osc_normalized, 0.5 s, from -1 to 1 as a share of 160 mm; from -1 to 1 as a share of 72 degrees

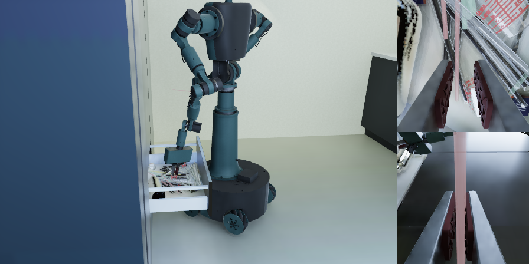R 305 1 418, -28 96 0, -1 0 100, 5. L 94 452 90, 14 14 -98, -33 -93 -18, 15. Base. Camera -985 1767 943, 54 -77 -34, -82 -57 0

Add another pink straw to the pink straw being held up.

[0.000, 0.000, 0.000, 0.000, 0.000, 0.000, 0.93, -0.003, 0.101, -0.239, 0.022, -0.016, -0.020, 0.65, 0.000, 0.000, 0.000]
